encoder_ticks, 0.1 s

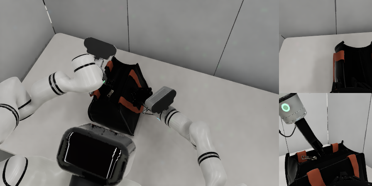R joints 33 118 -111 -55 -71 -31 89, 449 83 134, 46 82 -34, 87 -49 0, 0. L joints -47 -104 108 97 159 103 -227, 438 192 158, 46 15 -87, 4 -99 -15, 32. Camera -48 -120 1012, 48 17 -86, 33 -94 0
2421,3396,788,1421,1241,1690,3058,0,1514,863,3280,3147,3856,3220,-540,32

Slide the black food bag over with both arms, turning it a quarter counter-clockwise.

2406,3361,770,1370,1228,1690,3106,0,1507,869,3271,3172,3846,3249,-545,33
